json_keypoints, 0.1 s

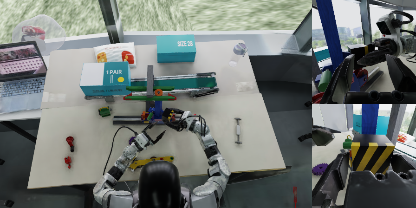R 376 -41 120, 47 88 -3, 88 -47 2, 59. L 312 -5 142, 60 -78 21, -77 -63 -13, 46. Camera -30 8 1063, 45 0 -90, -3 -100 -2
{"right": {"points": [319.6, -146.7, 122.7, 341.5, -22.3, 118.9, 411.4, -59.9, 120.5]}, "left": {"points": [240.4, 87.7, 116.7, 286.3, -26.1, 137.7, 337.3, 15.3, 146.1]}}

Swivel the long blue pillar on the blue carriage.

{"right": {"points": [301.3, -177.3, 121.4, 323.0, -52.7, 122.4, 393.1, -90.4, 118.6]}, "left": {"points": [242.6, 87.7, 121.2, 293.4, -23.8, 143.3, 342.9, 20.2, 150.7]}}
